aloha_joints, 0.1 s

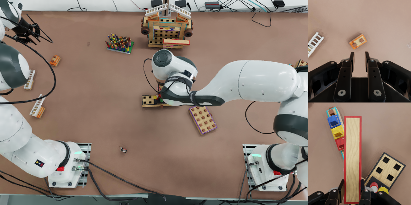R joints 67 28 -10 -106 -8 134 118, 369 12 120, 16 -8 -98, -80 -59 -8, 31. L joints -28 19 50 -114 -21 129 -8, 583 708 210, 8 1 -100, 64 -77 5, 23. Camera -49 58 1044, 33 1 -95, 1 -100 -1
[-0.493, 0.334, 0.873, -1.996, -0.362, 2.254, -0.143, 0.26, 1.170, 0.488, -0.174, -1.841, -0.142, 2.347, 2.055, 0.35]

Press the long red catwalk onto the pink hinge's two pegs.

[-0.493, 0.334, 0.873, -1.996, -0.362, 2.254, -0.143, 0.26, 1.166, 0.498, -0.169, -1.832, -0.136, 2.350, 2.045, 0.00]
